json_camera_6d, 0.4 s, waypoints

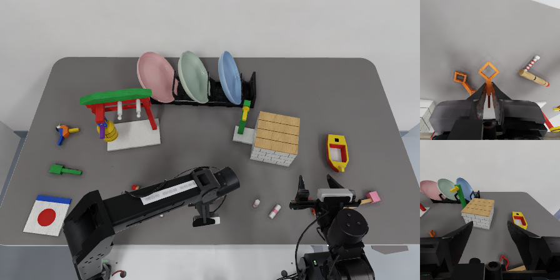R 283 106 723, -3 -69 73, 100 -1 3, 73. L -36 169 836, -13 23 96, -98 9 -16, 9. Camera 880, 1 -45 -89
{"right": {"position": [0.283, 0.106, 0.723], "rotation": [0.011, -0.726, -0.688, 1.000, -0.012, 0.029], "gripper": 0.073}, "left": {"position": [-0.036, 0.169, 0.836], "rotation": [0.121, 0.970, -0.213, -0.984, 0.089, -0.155], "gripper": 0.009}}

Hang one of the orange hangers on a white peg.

{"right": {"position": [0.283, 0.106, 0.723], "rotation": [0.011, -0.726, -0.688, 1.000, -0.012, 0.028], "gripper": 0.073}, "left": {"position": [-0.057, 0.151, 0.824], "rotation": [0.512, 0.846, -0.148, -0.857, 0.515, -0.018], "gripper": 0.000}}
